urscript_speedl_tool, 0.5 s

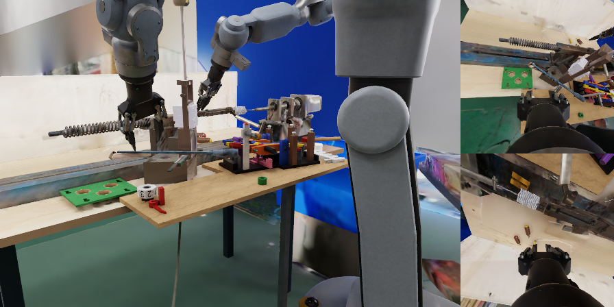R -107 157 1280, -41 86 31, -49 8 -87, 27. L -187 170 774, -7 86 50, 78 -26 56, 57. Camera 307, 0 25 97, 100 0 0

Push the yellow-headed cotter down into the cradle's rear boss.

speedl(in_tool([-0.033, -0.028, 0.119, 0.10, 0.02, 0.23]), a=5) # right
rq_move(187) # right
speedl(in_tool([0.057, -0.093, 0.064, 0.23, -0.26, 0.03]), a=5) # left
rq_move(113) # left
